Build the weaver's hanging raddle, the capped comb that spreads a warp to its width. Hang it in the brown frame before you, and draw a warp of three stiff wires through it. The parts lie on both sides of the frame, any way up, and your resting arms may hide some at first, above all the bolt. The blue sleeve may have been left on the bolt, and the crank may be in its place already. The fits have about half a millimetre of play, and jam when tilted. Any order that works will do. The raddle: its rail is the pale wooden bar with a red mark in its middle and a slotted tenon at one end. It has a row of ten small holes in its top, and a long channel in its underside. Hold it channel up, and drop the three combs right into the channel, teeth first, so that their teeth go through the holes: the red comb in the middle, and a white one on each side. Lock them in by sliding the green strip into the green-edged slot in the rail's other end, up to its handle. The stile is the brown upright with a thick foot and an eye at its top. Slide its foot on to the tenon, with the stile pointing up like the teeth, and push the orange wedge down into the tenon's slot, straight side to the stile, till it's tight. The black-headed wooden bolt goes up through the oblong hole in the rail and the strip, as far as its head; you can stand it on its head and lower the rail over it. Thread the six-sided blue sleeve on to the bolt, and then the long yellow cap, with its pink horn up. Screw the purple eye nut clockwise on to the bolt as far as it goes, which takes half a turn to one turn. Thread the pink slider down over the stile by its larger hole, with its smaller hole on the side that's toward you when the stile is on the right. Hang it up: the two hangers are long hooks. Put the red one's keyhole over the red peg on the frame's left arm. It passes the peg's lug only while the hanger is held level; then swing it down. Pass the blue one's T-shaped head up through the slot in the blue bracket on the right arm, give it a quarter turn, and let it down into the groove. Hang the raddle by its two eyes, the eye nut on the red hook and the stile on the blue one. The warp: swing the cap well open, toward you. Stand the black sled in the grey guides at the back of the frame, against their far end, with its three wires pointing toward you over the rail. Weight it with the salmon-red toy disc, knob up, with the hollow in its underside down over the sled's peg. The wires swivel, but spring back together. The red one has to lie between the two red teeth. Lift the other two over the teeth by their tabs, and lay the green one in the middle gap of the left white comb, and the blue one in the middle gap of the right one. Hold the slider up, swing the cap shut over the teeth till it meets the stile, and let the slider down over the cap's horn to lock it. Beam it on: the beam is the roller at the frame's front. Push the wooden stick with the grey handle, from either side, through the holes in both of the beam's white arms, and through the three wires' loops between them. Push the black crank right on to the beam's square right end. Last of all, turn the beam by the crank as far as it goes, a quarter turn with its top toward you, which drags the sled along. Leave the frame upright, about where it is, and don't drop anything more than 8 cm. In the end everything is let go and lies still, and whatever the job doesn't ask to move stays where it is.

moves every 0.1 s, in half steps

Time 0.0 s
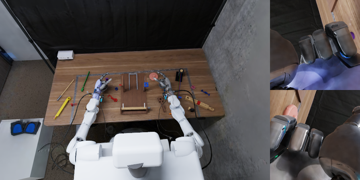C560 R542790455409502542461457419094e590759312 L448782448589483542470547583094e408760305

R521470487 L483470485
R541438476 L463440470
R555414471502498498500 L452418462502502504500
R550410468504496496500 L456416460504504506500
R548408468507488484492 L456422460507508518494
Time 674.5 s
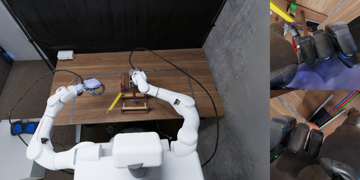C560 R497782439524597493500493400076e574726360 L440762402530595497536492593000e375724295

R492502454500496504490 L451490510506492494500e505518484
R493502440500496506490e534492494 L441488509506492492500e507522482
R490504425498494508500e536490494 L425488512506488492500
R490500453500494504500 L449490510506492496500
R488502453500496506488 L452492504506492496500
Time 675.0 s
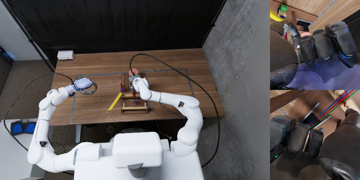C560 R495783425520598493504492400066e580726358 L427759404535594504529486595000e376727291

R489508439500496510488 L440490501506490494500
R488512425499496514500 L424488502506488494500
R490508451500498508500e520500491 L450490504504492498500
R490510455501500514482e523506483 L452490500504492498500
R490510451505502520482 L440488493506490496500
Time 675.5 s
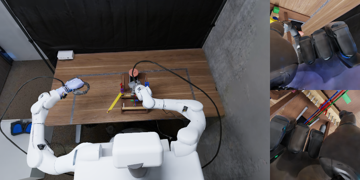C560 R493786411509599494506494400038e587730353 L413757404538592511521480596000e376727287

R489522433501502522495 L424486492506488496500
R488518449501502522491 L430482489506488498500
R495512474503506520490 L441480487506488500500
R499510486503506516500e517542449 L453484486504492500500
R499508488501504514500e512536453 L461488488504494500500
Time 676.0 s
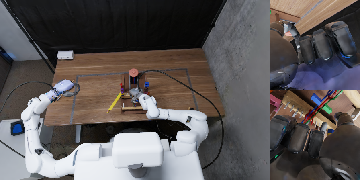C560 R491790402492600496504496400024e593740340 L399753401537591518513475596000e376728282

R500506492501504512500 L468490492504494500500
R502500498502504508500 L478494495
R506498504504504508500 L490496498
R512496511504506510500 L496500498
R513498511504508510500
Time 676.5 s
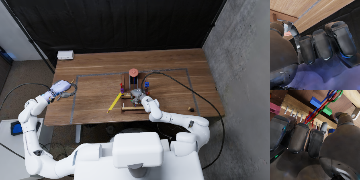C560 R493791402484599498500498400024e597744333 L395752400537591520511474596000e376728281

R512496511504508510500
R512498511502506510500e510518462
R513498511504506510500e512516463
R512498511502506508500
R506498504
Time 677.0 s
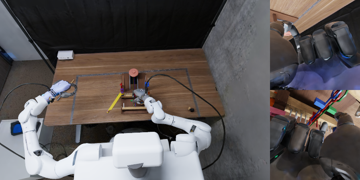C560 R495791404476597500496499400024e599747326 L395752400537591520511474596000e376728281

R502494504
R500496504
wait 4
R496514502
R494528502
R494528498
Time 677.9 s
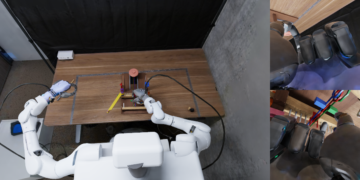C560 R494793405476597501495500400024e598748325 L395752400537591520511474596000e376728281

R494526496
R494524498
R494524498
R494520498500498500500
R494518498
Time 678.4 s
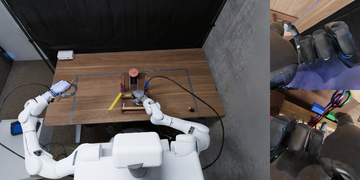C560 R493797405476597501496500400024e597750324 L395752400537591520511474596000e376728281

R496520496
R496518498
R494510498500500500492
R494506498500500500492
R494502498
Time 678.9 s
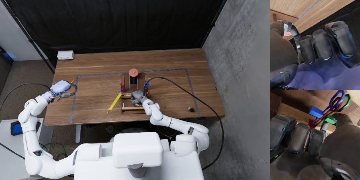C560 R492800405475597501496501400016e596751324 L395752400537591520511474596000e376728281

hold
hold
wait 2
R500502500500500500495
R500502500500500500495
R500500500500500500495
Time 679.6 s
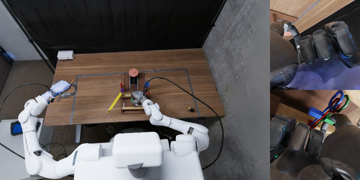C560 R492801405476597501496500400010e596751324 L395752400537591520511474596000e376728281

R500500500500500500495
R500500500500500500495
R500500500500500500495
R500500500500500500495
R500500500500500500507
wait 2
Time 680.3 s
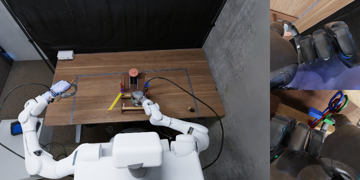C560 R492801404476597501496500400008e596751324 L395752400537591520511474596000e376728281

hold
R500486502494500500500
R500474502488500499500
R498464502488500499500
R498462504488500499500
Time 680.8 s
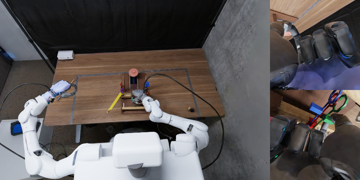C560 R492797405477597495496494400008e595749328 L395752400537591520511474596000e376728281

R498462504486500501500
R498462506486500501500
R498476504492498502500
R498490502
hold
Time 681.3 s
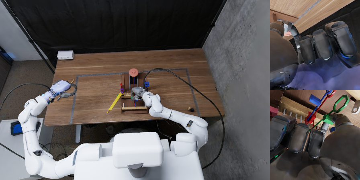C560 R492791405476596486497485401008e593746334 L395752400537591520511474596000e376728281

hold
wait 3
R486498503500508500500
R470496505500514498500
R460498504500516498500
R462500504500516498500
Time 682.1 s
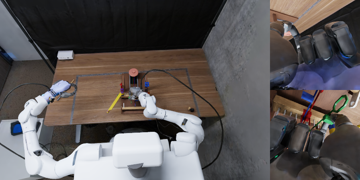C560 R486790406475596488487485402008e586748337 L395752400537591520511474596000e376728281

R462502506500516500500
R462504506500514500500e434522507
R472510505504512498500e444530489
R482518501506510498500
R492526500506504498500
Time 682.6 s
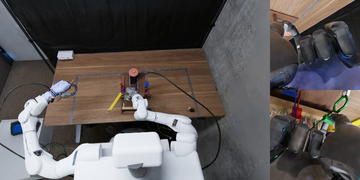C560 R479792407475597494477488403008e573753338 L395752400537591520511474596000e376728281

R498528498508502496500
R502526498508500496500e488536451
R502522498508500498500e487538447
R502520500506502500500
R502516500504502498500
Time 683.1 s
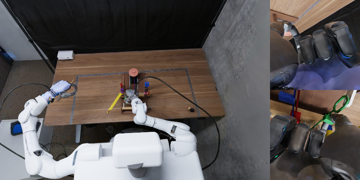C560 R479797407476597501477495403008e571759329 L395752400537591520511474596000e376728281

R502516500504502498500
R502518500506500498500e486526451
R502514500e484528449
R504508500
hold
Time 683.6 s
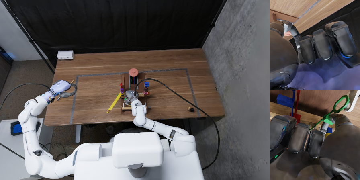C560 R479799407477597504477499403008e569763322 L395752400537591520511474596000e376728281

hold
hold
R502500502500502500514
R502500502500502500508
hold
R496498498
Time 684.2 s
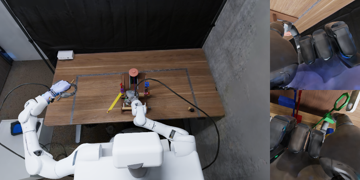C560 R479800407477597504476498403014e569763322 L395752400537591520511474596000e376728281

R496498498
hold
R500498498500498500508
R502498496500498500508
R504498496e499506484
Re497508484
hold
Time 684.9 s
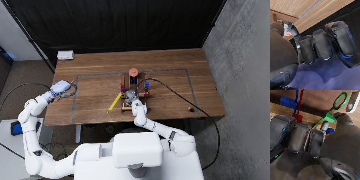C560 R480799407477597504476498403018e569764320 L395752400537591520511474596000e376728281

hold
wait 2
R502486498 L526514507496498498514
R506472498 L551528515492498498507
R510462502 L569536513490500498500
R518466495504496502500e519504479 L574534512490498496500
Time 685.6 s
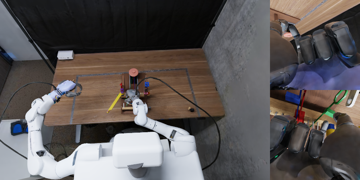C560 R481794406477597504477499403018e572763320 L404757403538591517508479597005e378731280

R525470487508490506500e538508458 L574534508490498496500
R533476484508490506500 L574534506490498498500
R545476482508484506500 L576530502490498498507
R551478478510478508500 L578528496490498498507
R561480479512480509500 L576526494490498500500
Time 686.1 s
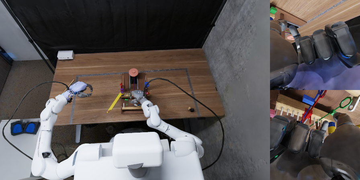C560 R491789401470595507492505400018e589760310 L421765404540591510503487599008e380735278

R565474483508480506500 L576524492492496500506
R569472487504482502500 L577520488492496500506
R574468496506484502500 L577520484492498498500
R548478498504488502500 L553512489
R554478503502492498500e551450490 L553512487496498500506
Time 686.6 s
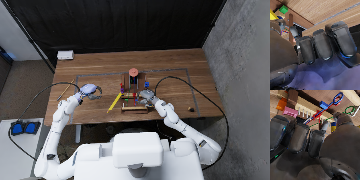C560 R505784398466594505507507401019e608748300 L436769402540592506499493600014e382738277

R560474499500488498500 L559514487496494502506
R574468506500488496500 L577516482496496500500
R552478507500492498500 L557512485
R554480509500494498500 L557512489498500500500
R562478505498492496500 L560514493500496502500
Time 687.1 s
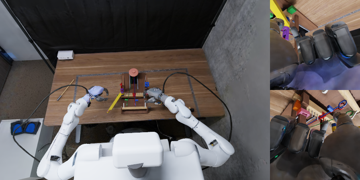C560 R517778397467594500516506402019e618736298 L447773400538592506495496600018e384741276

R575472514498492494500 L577516488498496500500e522528509
R552480511498494496500 L557510489e518524507
R552480511498496496500 L558510493500500498500
R560476507496494498500 L560516501502496502500
R573470516498494496500 L578520496
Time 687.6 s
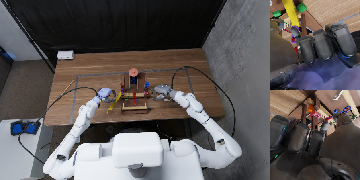C560 R531772398470595496523503403019e622728295 L461777399536593508491495599018e388747279

R553480515 L558512493
R551480513498498496500 L556514497500498498500
R560478509496496498500 L560520505
R573470520498496496500e502494504 L580524498498498500500
R549480514 L554518499
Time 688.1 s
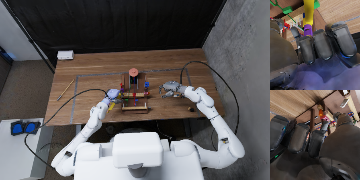C560 R547766401473596492528500404019e624725296 L476782400536593509488495599018e396754285

R547476518 L556516501500500498500
R557474515500496500500 L558522509
R571470521 L572530505500498500500
R549478518e498502510 L550522502
R547480518504500500500e496510508 L552522503498500500500
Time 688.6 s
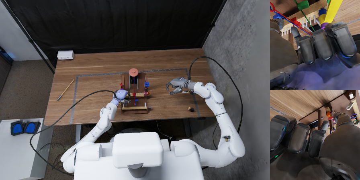C560 R560761404474596492530500405019e624723297 L489787402535593511486494599018e405761291

R555476519506498502500 L553524513500496500500
R569472523506502504500 L568530509500498500500
R549480516 L548524504
R549482518506502504500 L520512501
R553480521512502507500
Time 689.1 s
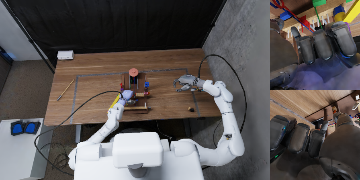C560 R573756408471596497530506405019e624724299 L499791403535593511484494599018e413764294

R555482523512504507500
R545486518510502506500
R529488513506502504500
R521494511508504506500
R518494509510502506500e490524500
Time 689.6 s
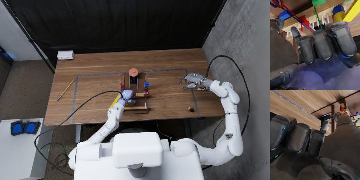C560 R582754411466594505528515405019e623725300 L499791404535593512484494599018e413764294

R521494511510502506500
R517492511510502504500
R516494509508504504500
R516494507508502504500
R516494507508502504500
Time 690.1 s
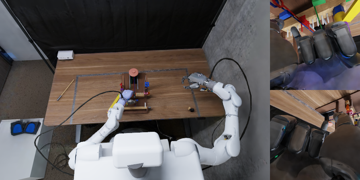C560 R585753413463592512526522406019e621729300 L499791404535593512484494599018e413764294

R516496509508502506500
R508496506
R504498504
hold
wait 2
L506516502
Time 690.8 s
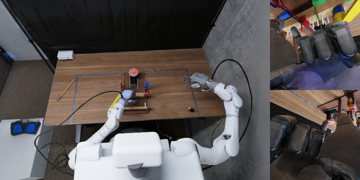C560 R587752414460591515524526407019e621730301 L499791404535593512484494599018e413764294

L512528503
L512524499
L512520499500500500500
L512520501
L512522497
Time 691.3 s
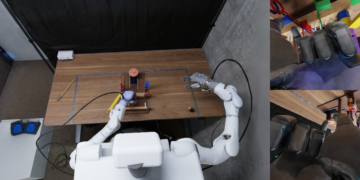C560 R587752414460591515524526407019e621730301 L501797405534593513484493598018e415765294

L510518498
L508516498
L508516498
L510514498
L510510496500500498496
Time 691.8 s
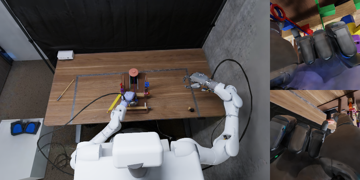C560 R587752414460591515524526407019e621730301 L502800405534593513483492598018e417766294

L510504498
L508502498
L506500498
L504500498
L504498498
hold
L502500500500500500495
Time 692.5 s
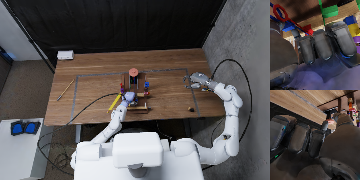C560 R587752414460591515524526407019e621730301 L503801405535593513483493598016e417766294

L502500498500500500495
L502500498500500500495
L502500500500500500495
L502498500500500500495
L502498500500500500495
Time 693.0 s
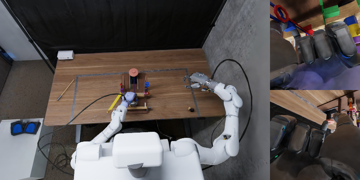C560 R587752414460591515524526407019e621730301 L503801405534593513483492598008e418766294

L500498500500500498495
L500498500500500498507
hold
hold
hold
